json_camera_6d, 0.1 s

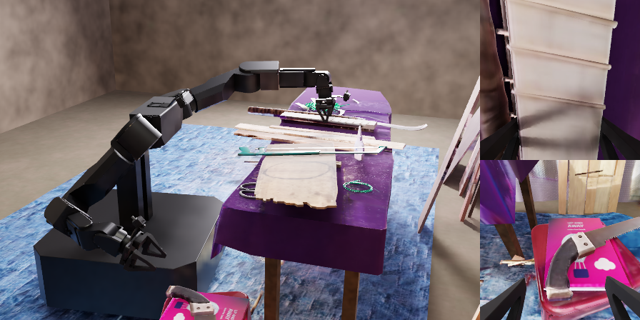R -238 290 1547, 90 43 -10, -25 32 -91, 74. L 370 -177 2291, 12 96 24, -32 27 -91, 70. Base. Camera 661, 0 -94 -34
{"right": {"position": [-0.238, 0.290, 1.547], "rotation": [0.358, -0.845, -0.397, -0.255, 0.321, -0.912], "gripper": 0.074}, "left": {"position": [0.370, -0.177, 2.291], "rotation": [0.941, -0.031, -0.336, -0.316, 0.266, -0.911], "gripper": 0.070}, "base": [0.000, 0.000, 0.000]}

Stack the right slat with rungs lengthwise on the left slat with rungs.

{"right": {"position": [-0.238, 0.290, 1.548], "rotation": [0.358, -0.845, -0.397, -0.254, 0.321, -0.912], "gripper": 0.075}, "left": {"position": [0.369, -0.176, 2.291], "rotation": [0.941, -0.032, -0.336, -0.316, 0.266, -0.911], "gripper": 0.085}, "base": [0.000, 0.000, 0.000]}
